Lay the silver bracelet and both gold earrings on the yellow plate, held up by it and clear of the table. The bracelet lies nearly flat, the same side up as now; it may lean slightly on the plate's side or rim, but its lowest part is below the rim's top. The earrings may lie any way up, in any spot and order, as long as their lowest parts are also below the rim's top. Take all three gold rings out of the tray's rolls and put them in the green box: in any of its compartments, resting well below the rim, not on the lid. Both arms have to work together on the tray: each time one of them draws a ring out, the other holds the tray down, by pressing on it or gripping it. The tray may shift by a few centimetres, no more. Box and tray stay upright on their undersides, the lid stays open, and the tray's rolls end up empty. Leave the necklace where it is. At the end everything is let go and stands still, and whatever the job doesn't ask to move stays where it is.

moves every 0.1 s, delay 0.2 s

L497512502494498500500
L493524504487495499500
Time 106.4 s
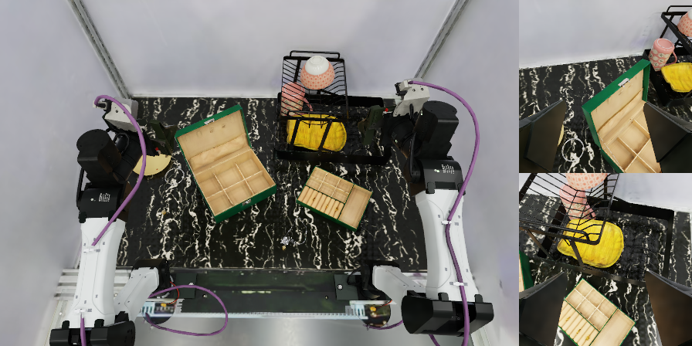C560 R571655379480532593598502521084 L435650372526507596596494474084

L489537505481493499500
L487544506477491499500
L486544506476490498500
L486540504476490498500
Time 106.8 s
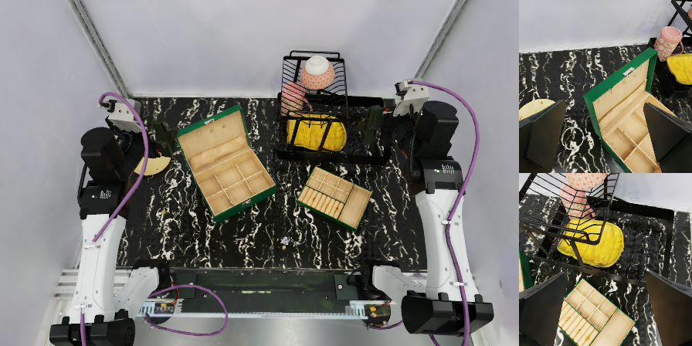C560 R571655379480532593598502521084 L434658373523518596597491479084

L485535504477489498500
L485533503478489498500
L486532503478489498500
L485534503478489498500
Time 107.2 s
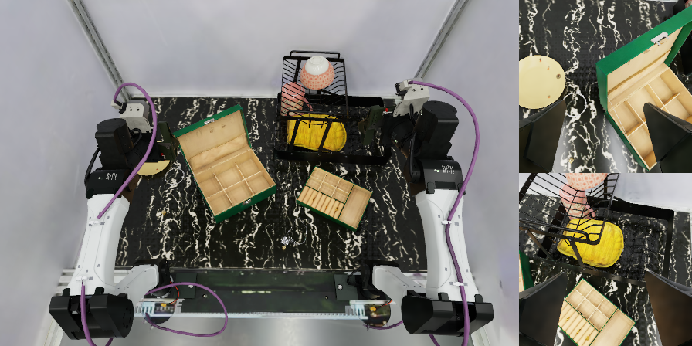C560 R571655379480532593598502521084 L430675376515545588599485491084

L484534504478488498493
L483535504479487498493
L486521503486490499495
L486521503487489499490
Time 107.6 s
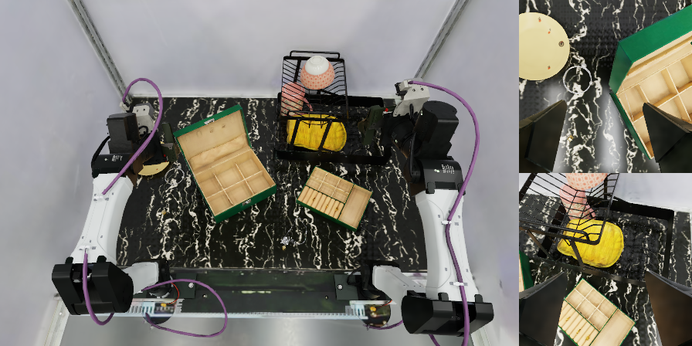C560 R571655379480532593598502521084 L427689377509566575599483503080

L486522505487489499491
L487516506490490499493
L486523507487489499488
L485525505486488499489
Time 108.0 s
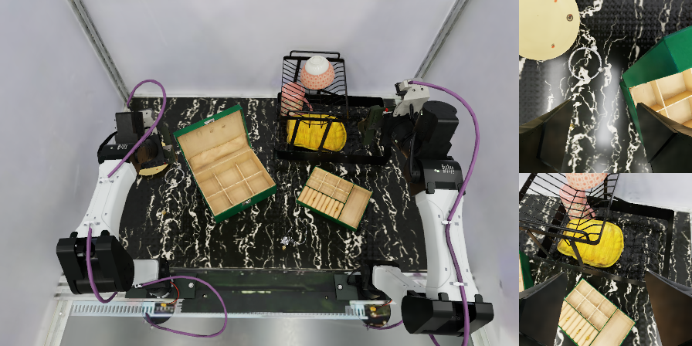C560 R571655379480532593598502521084 L424699377503578563598484515069

L487517506489490499492
L486523506487489499486
L485526505485488499487
L487518506489490500490
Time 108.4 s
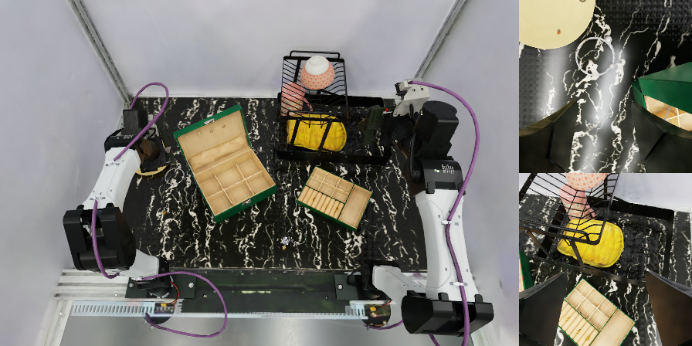C560 R571655379480532593598502521084 L421709378499587549596487525056

L486524505486489500486
L486524503486489500487
L487519505488490500491
L487520504487490500494
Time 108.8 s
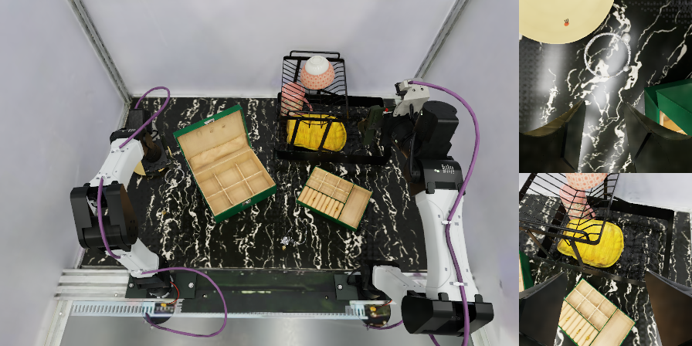C560 R571655379480532593598502521084 L418719379496593535593491534037

L489517502488491500495
L490513504489491500500
L490511502490492500500
L492505500492493500500
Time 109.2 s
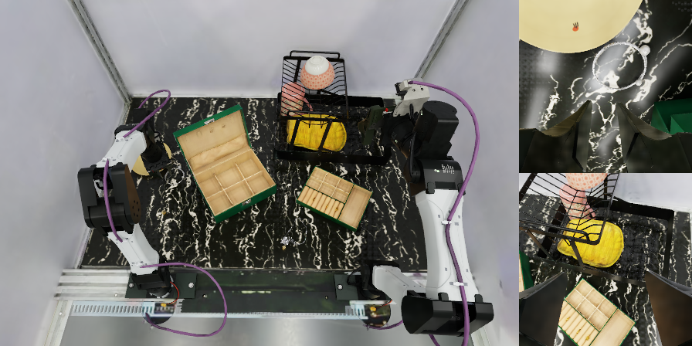C560 R571655379480532593598502521084 L416727381495597522591495542027

L494503499494495500500
L495501499496496500500
L495502500497496501500
L495504500497496501500
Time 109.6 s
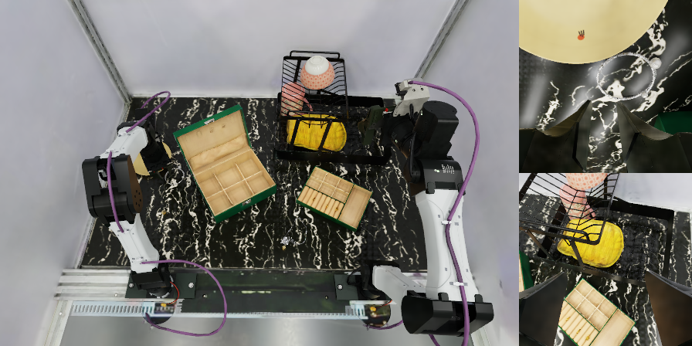C560 R571655379480532593598502521084 L415731381494599515589498546027

L494505501497496501500
L494505502497496500500
L494502502498497500500
L494499503499497501500
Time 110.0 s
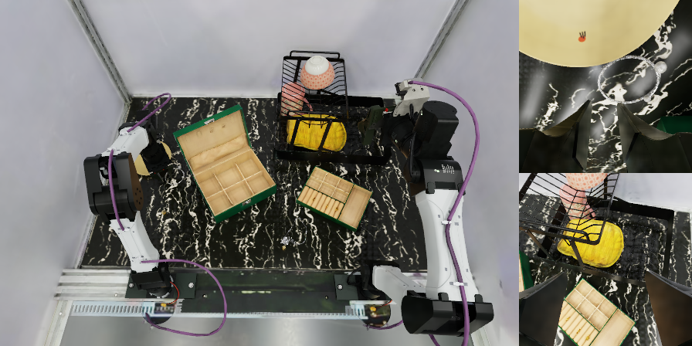C560 R571655379480532593598502521084 L415734381494599512588499547027

L495495504
L496494504
L496494504
L496494504
L496494504
L496494504
L496494504
L496494504
L497495503
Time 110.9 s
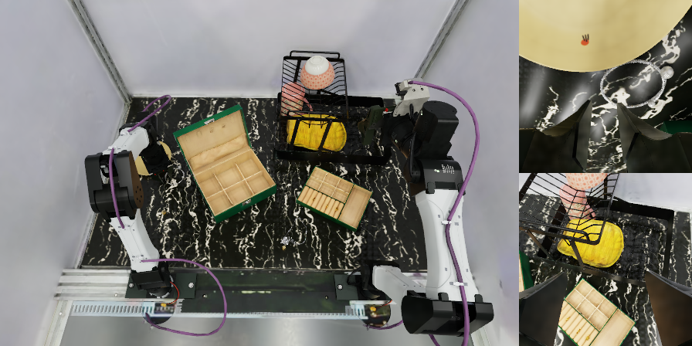C560 R571655379480532592598502521084 L414735380494599510588500548027

L497498500
L498500497
L499501497
L499501497
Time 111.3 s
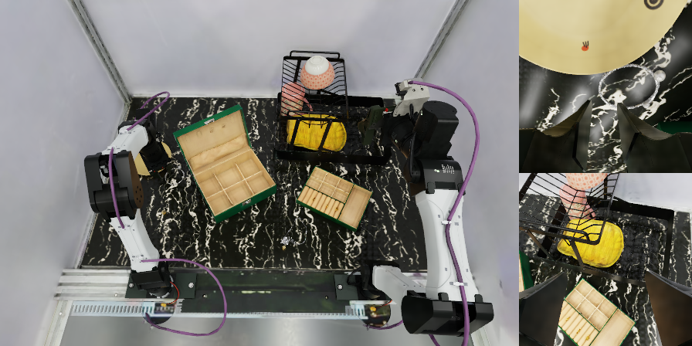C560 R571655379480532592598502521084 L414733382493599512587500549027

L499501498
L500501498
L499501498
L499501498
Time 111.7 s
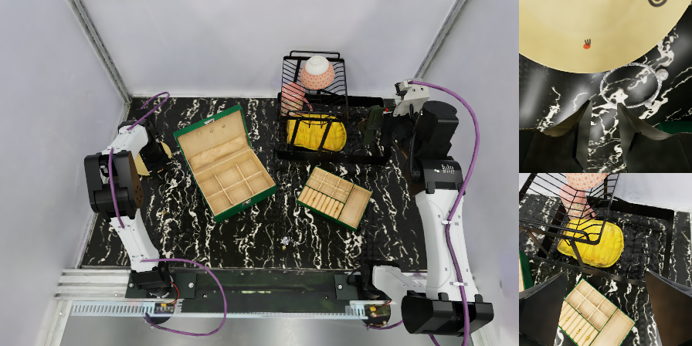C560 R571655379480532592598502521084 L414734382493599511587500549027

L499501498
L499501498
L499501498
L500501498
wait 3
L499504501
L499509502
L499513502
L499514502
L499512502
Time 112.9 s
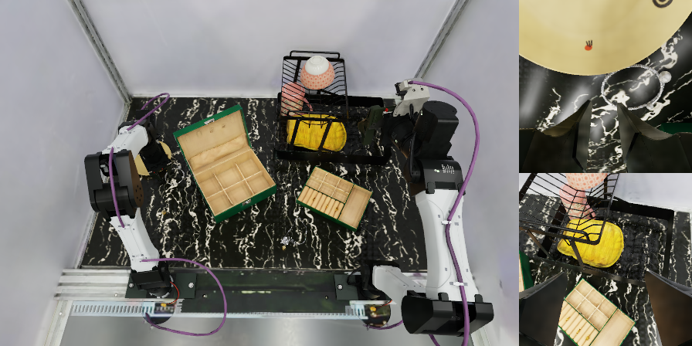C560 R571655379480532592598502521084 L413735381493599510587501550027

L499511501
L500513500
L500515498
L500517496
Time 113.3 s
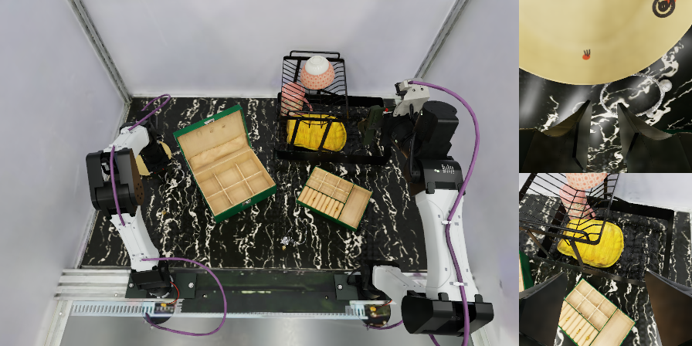C560 R571655379480532592598502521084 L413737383493599511587501550027

L500515495
L500511495
L500509496
L500509496
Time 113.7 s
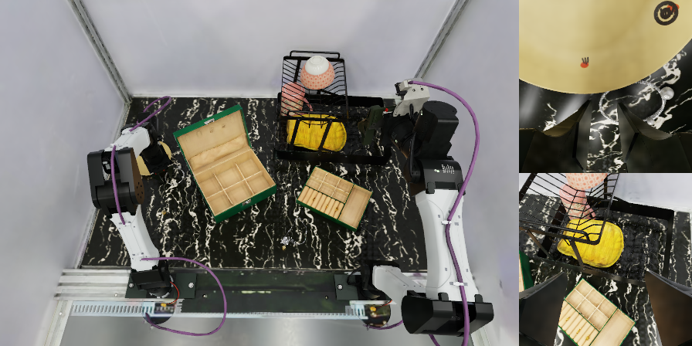C560 R571655379480532592598502521084 L413739383493599511587501550027

L500509496
L500508496
L500509496
L500508496
L500508496
L500508496
L500508496
L500508496
L500508496
L500508496499500500473
L500508496499500500473
L499508494498500500483
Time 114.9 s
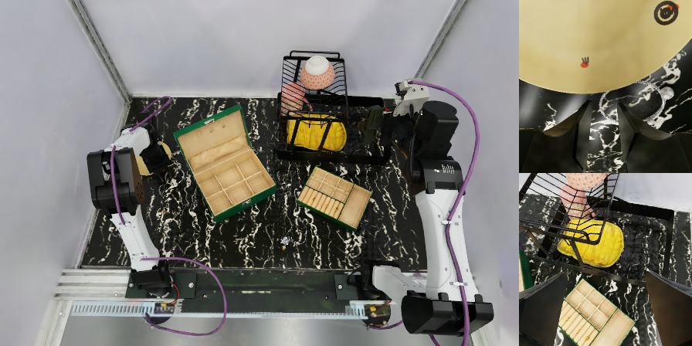C560 R571655379480532592598502521084 L413739383494599511587500550022

L498508492497501501500
L498508492497501501500
L498508492497501501500
L498500492
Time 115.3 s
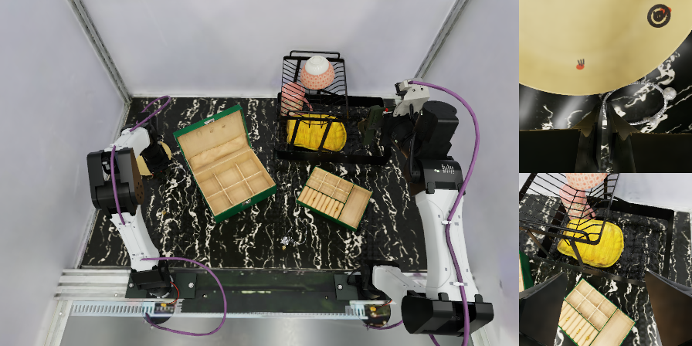C560 R571655379480532592598502521084 L414739384495599513587498550004

L498491492
L498481492
L498472493
L498464496
L499458500
L499463501
L500470499
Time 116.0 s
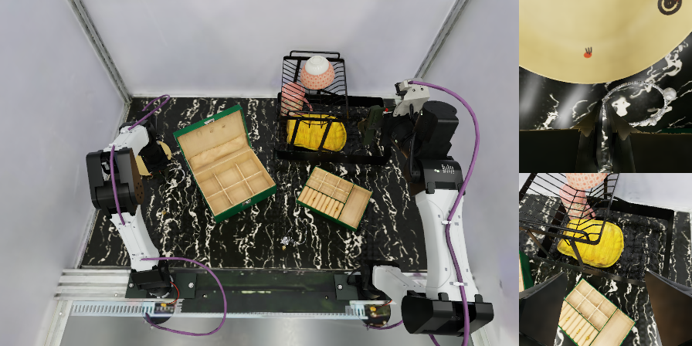C560 R571655379480532592598502521084 L413736382494599508586501550003

L500476498
L500479499503501501498
L500479501504501501498
L500479502504501501498
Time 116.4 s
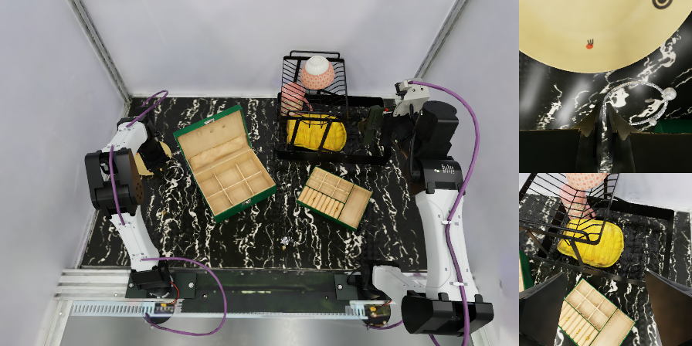C560 R571655379480532592598502521084 L413733382494600507586502550003

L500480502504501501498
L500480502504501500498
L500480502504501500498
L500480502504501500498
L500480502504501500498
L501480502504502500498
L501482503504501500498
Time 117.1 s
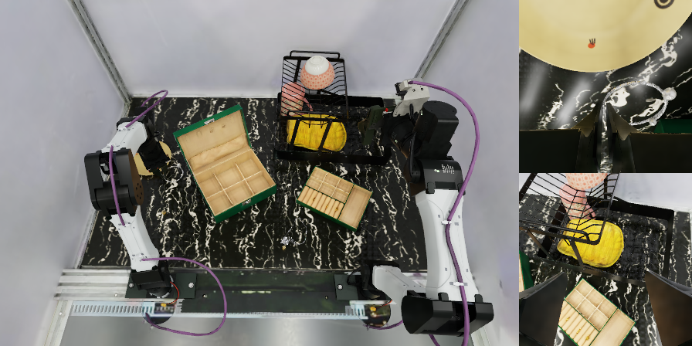C560 R571655379480532592598502521084 L413732382494600507586502551003

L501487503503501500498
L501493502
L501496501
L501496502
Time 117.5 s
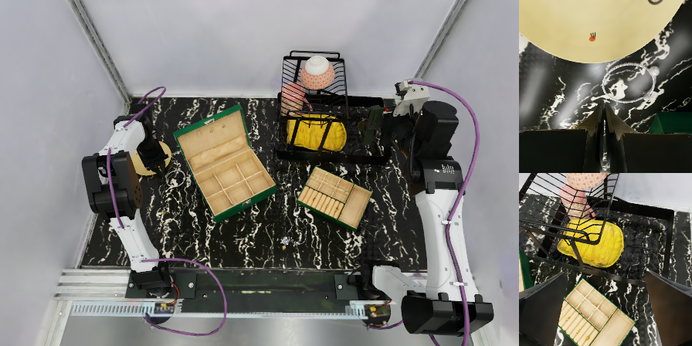C560 R571655379480532592598502521084 L413729382493599510586501551000

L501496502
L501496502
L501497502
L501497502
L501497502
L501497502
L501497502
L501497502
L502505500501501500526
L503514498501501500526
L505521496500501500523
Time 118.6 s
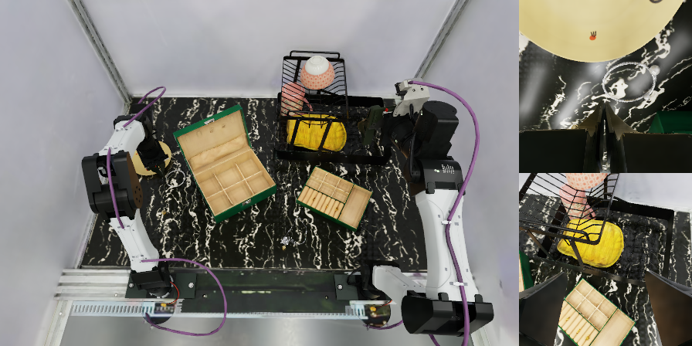C560 R571655379480532592598502521084 L413728382493599510586501551002

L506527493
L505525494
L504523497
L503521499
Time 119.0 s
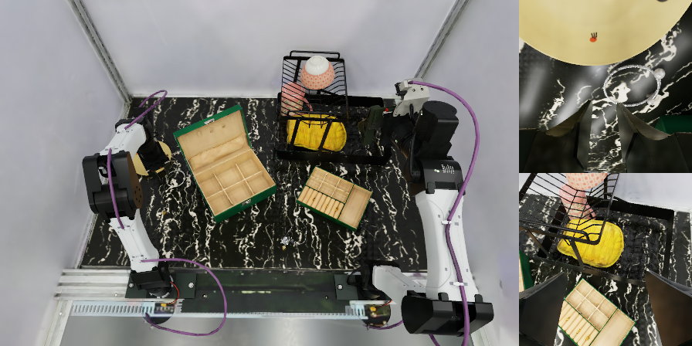C560 R571655379480532592598502521084 L413732381493599510586501551026

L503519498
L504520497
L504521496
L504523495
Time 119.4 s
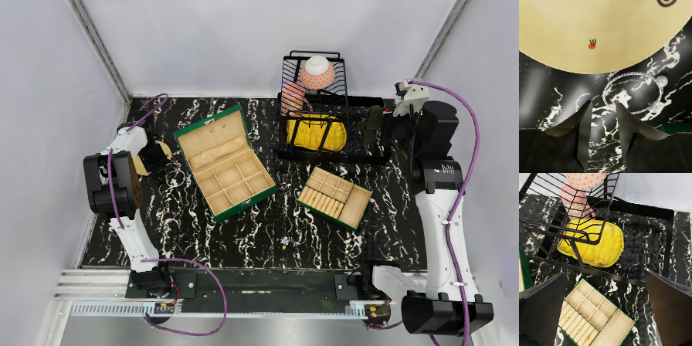C560 R571655379480532592598502521084 L413734381493599511586500551026

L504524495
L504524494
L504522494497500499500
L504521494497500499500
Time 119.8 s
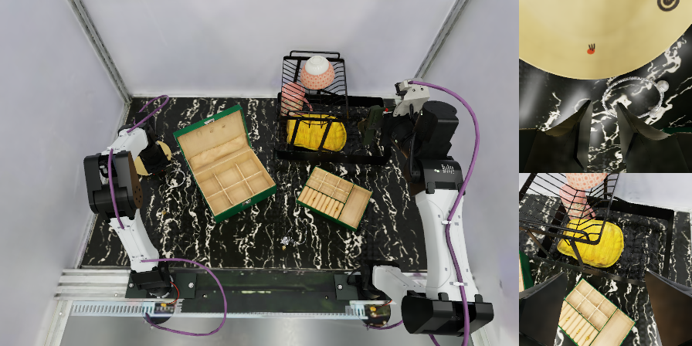C560 R571655379480532592598502521084 L413736381493599513586500551026

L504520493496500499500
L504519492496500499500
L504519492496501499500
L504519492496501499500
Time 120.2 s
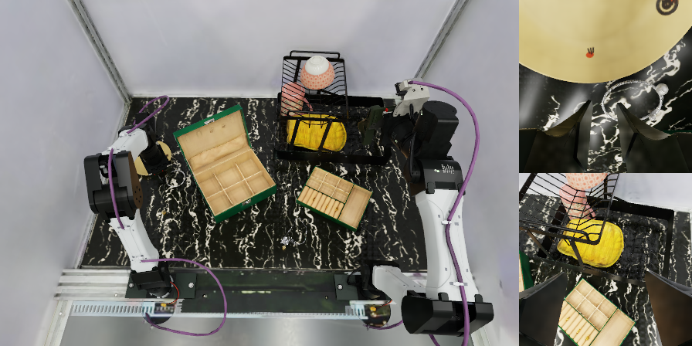C560 R571655379480532592598502521084 L413737382493599514586499551026

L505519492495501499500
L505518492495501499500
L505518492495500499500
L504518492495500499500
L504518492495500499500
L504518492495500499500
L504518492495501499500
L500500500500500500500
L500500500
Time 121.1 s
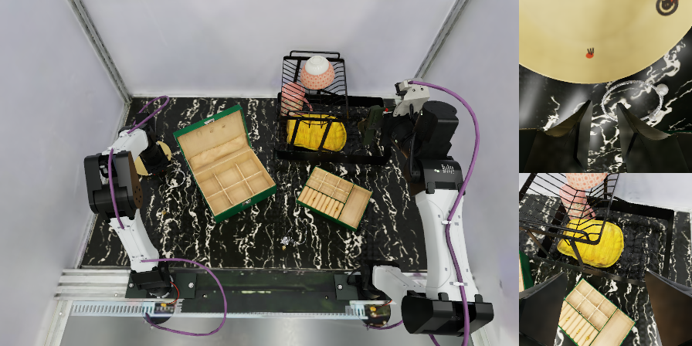C560 R571655379480532592598502521084 L413737382493599514586499551026

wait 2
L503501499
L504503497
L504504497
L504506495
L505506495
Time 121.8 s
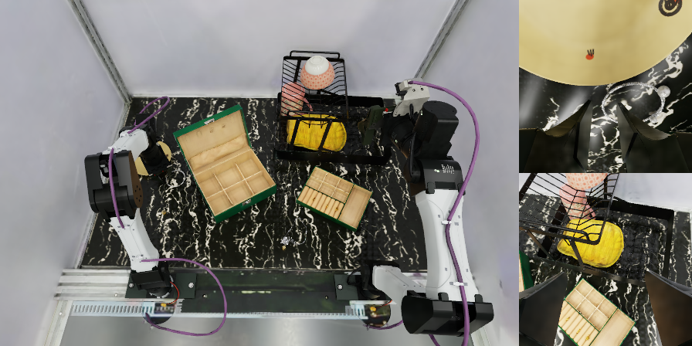C560 R571655379480532592598502521084 L413738382493599513586500551026

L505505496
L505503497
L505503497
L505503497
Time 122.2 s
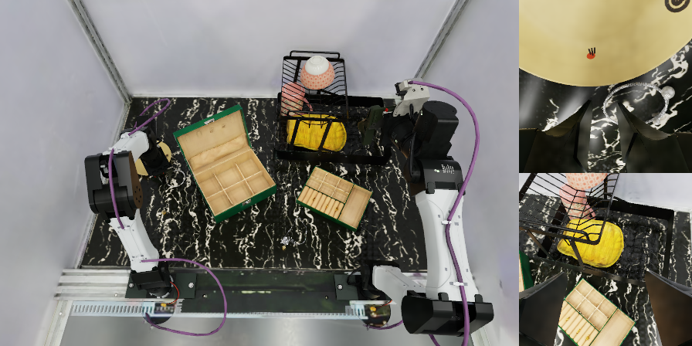C560 R571655379480532592598502521084 L413739381493599514586499551026

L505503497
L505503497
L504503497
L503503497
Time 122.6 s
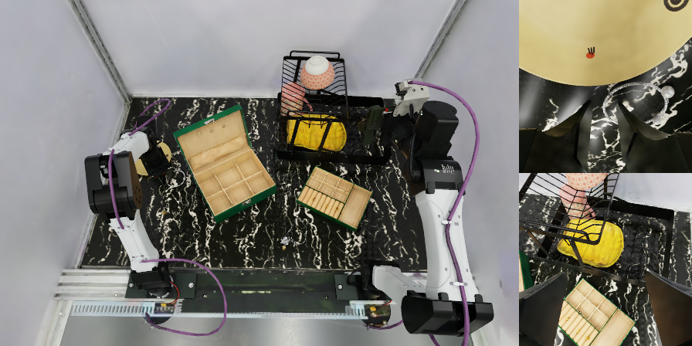C560 R571655379480532592598502521084 L413739381493599514586499550026

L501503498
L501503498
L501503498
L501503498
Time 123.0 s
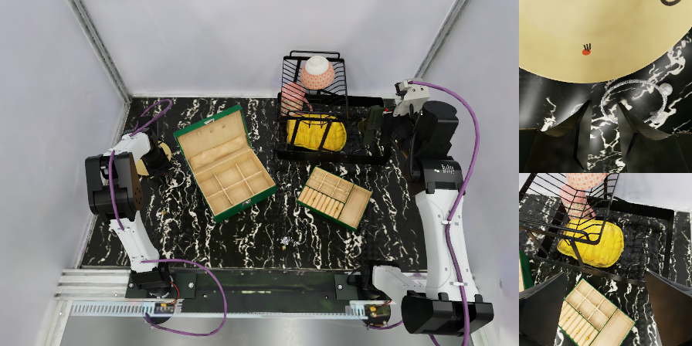C560 R571655379480532592598502521084 L414739381492599515587499550026

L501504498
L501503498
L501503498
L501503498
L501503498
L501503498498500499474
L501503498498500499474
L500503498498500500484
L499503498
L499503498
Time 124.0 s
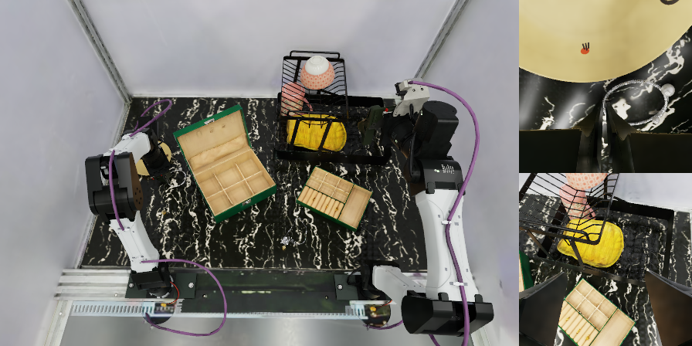C560 R571655379480532592598502521084 L414739381493599515586499550003

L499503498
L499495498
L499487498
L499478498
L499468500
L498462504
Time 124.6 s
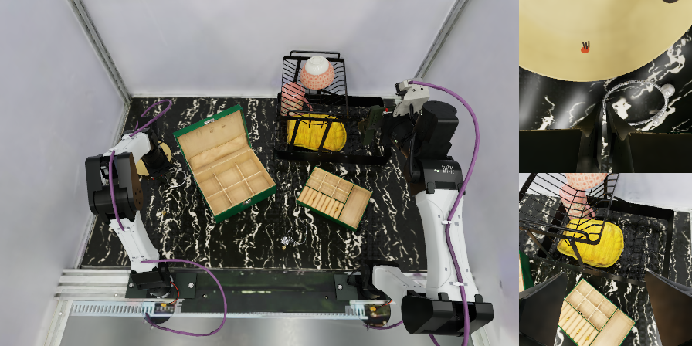C560 R571655379480532592598502521084 L414739380493599514586499550003

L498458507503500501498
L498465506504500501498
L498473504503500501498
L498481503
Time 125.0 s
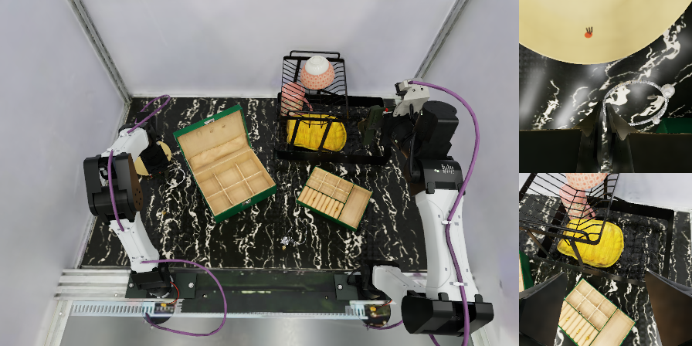C560 R571655379480532592598502521084 L415733379493599512586500550003

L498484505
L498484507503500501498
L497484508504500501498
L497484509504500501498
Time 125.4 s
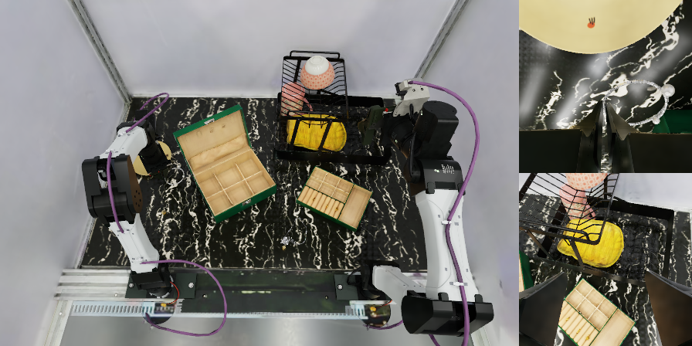C560 R571655379480532592598502521084 L415731378493599511586500550003

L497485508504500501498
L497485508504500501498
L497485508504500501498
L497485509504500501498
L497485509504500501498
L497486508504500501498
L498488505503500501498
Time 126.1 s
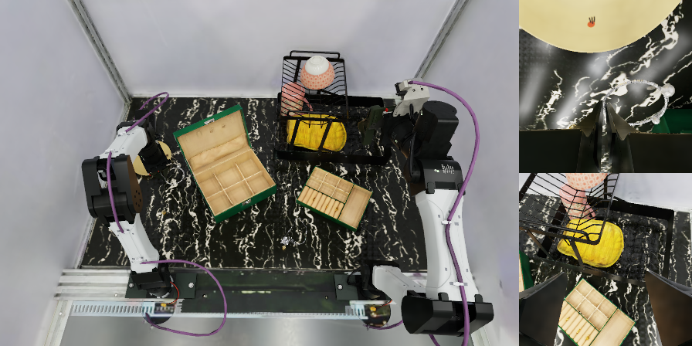C560 R571655379480532592598502521084 L415730379493599511586500551003

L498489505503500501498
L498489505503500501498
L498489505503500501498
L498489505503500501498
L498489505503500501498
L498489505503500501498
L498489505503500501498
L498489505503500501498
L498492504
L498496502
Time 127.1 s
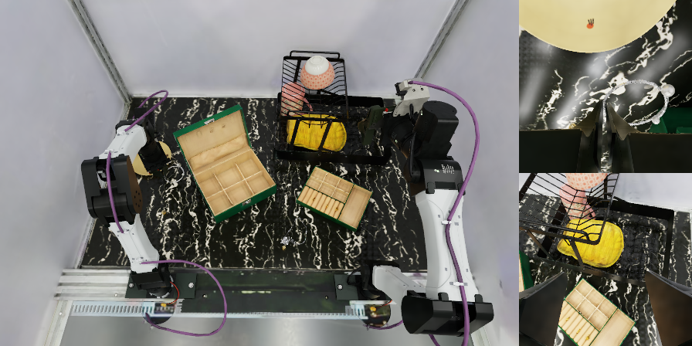C560 R571655379480532592598502521084 L415729379493599512586500551003

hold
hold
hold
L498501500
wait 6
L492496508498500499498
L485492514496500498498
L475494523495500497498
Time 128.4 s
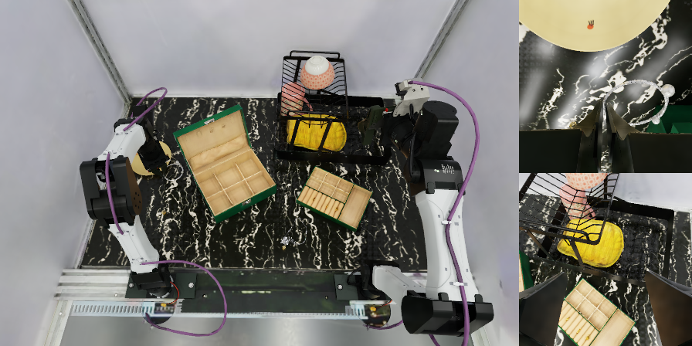C560 R571655379480532592598502521084 L414726380493599514586500551003

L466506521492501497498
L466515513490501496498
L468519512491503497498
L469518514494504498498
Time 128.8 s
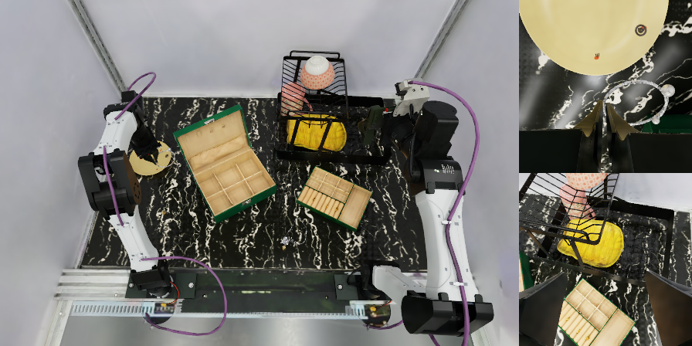C560 R571655379480532592598502521084 L406721390491598516585499552003

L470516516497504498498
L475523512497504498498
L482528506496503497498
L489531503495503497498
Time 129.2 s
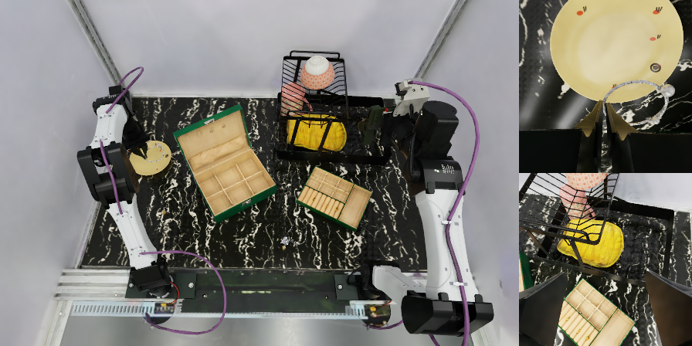C560 R571655379480532592598502521084 L395723397490599514586501552003

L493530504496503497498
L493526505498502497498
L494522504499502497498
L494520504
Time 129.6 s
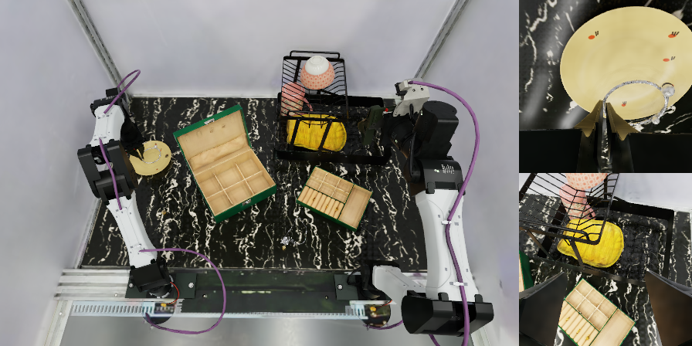C560 R571655379480532592598502521084 L392729398491599511586503550003

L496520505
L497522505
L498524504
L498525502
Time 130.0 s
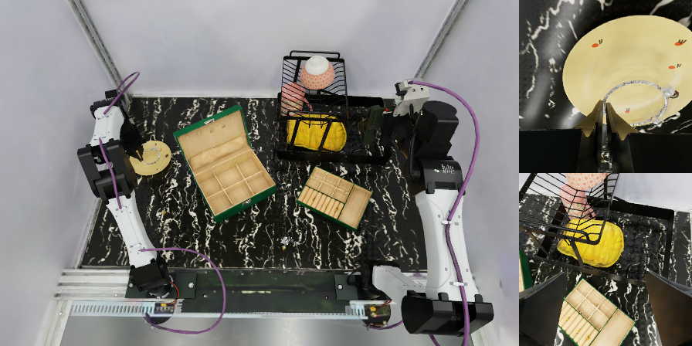C560 R571655379480532592598502521084 L390731399491599511587502550003

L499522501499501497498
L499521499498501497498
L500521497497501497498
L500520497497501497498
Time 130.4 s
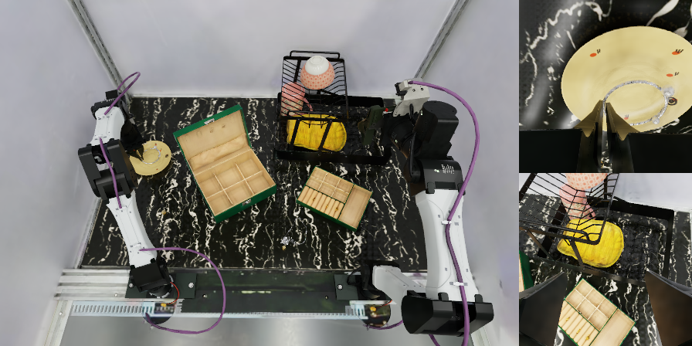C560 R571655379480532592598502521084 L390732400491599512587502550003

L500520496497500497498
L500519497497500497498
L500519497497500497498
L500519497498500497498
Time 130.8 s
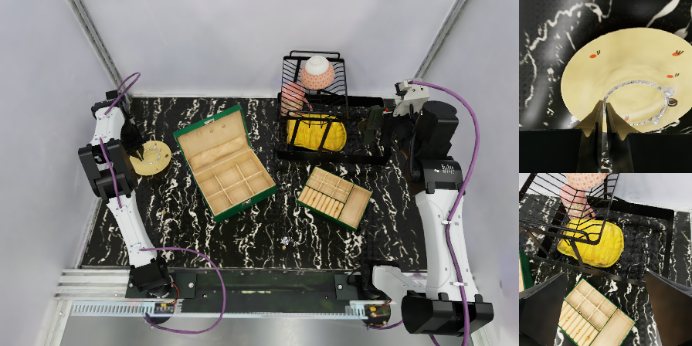C560 R571655379480532592598502521084 L390732400491599512587502550003

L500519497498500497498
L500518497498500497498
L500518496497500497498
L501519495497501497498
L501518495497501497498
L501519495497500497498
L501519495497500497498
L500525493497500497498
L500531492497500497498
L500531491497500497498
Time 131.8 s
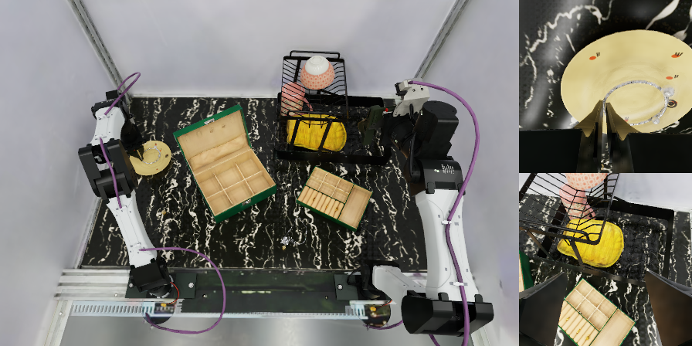C560 R571655379480532592598502521083 L389732401490599513587502550003

L500525493497501497498
L499518496498501497514
L499516497499501497512
L500516496498501497510
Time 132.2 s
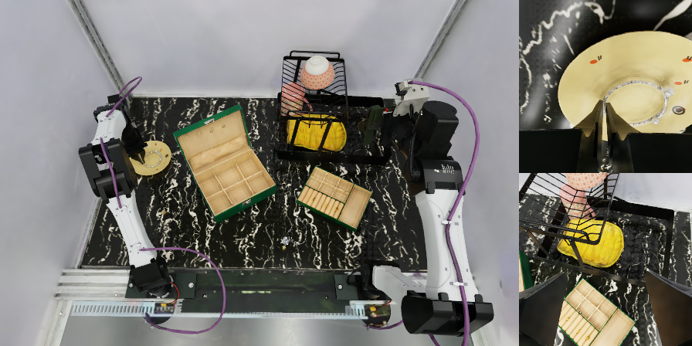C560 R571655379480532592598502521083 L390736399491599511587502550003

L500516496498500497500
L501516496498500497500
L501516496498501497500
L501504497498501497500
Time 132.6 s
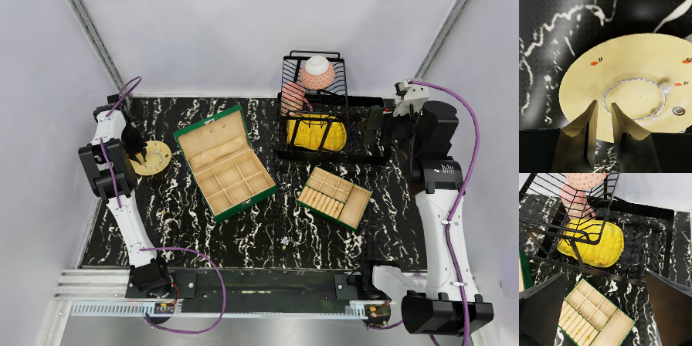C560 R571655379480532592598502521083 L389736400491599512587502550014

L501491498498501497500
L509476489498501497500
L516464480498501497500
L525471465497501497500
L529475456498501497500
L533484454499501497500
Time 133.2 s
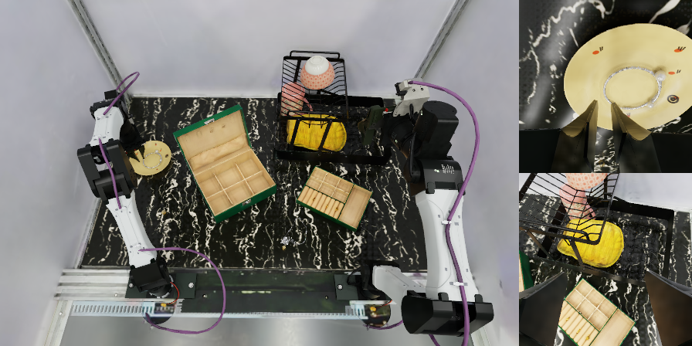C560 R571655379480532592598502521083 L390730398491599512587502550014

L533492458
L530499462
L528502465
L528504464501500499504
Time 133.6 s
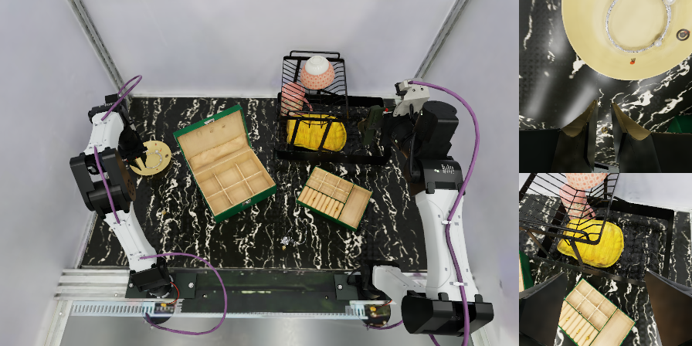C560 R571655379480532592598502521083 L398722384492599510587502548014

L528504464
L528506464502499499500
L527509463503498499506
L525511463503498500506
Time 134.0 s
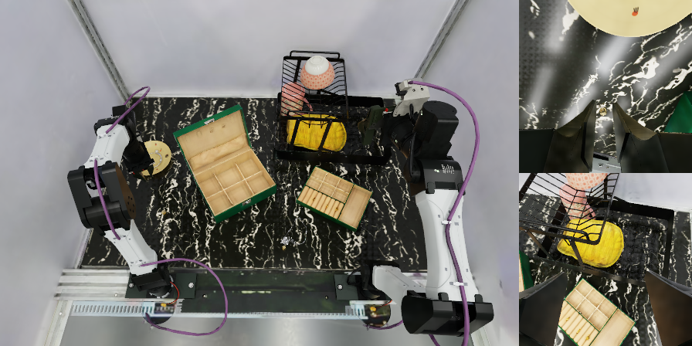C560 R571655379480532592598502521083 L406721372492599510588502548018

L524513463502498500505
L517512476
L512517480
L509521482
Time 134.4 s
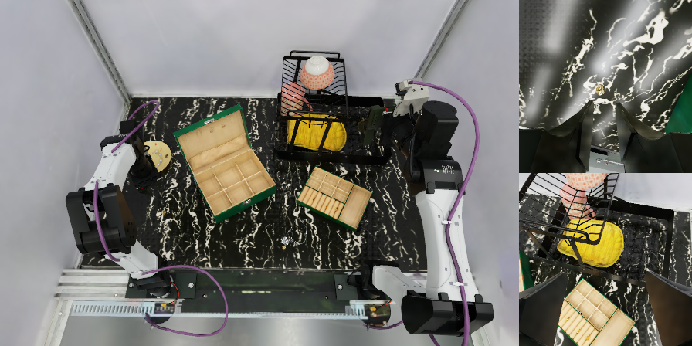C560 R571655379480532592598502521083 L413721360492599513588501548023

L509525478
L509522480
L507518485
L505515490
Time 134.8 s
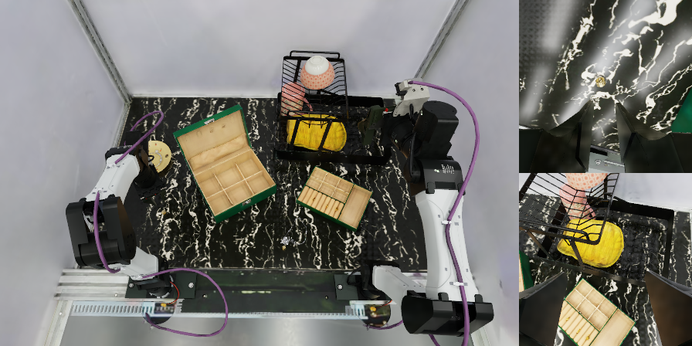C560 R571655379480532592598502521083 L416725354492599513587501549024

L504516493
L503517495
L503519494
L502520494
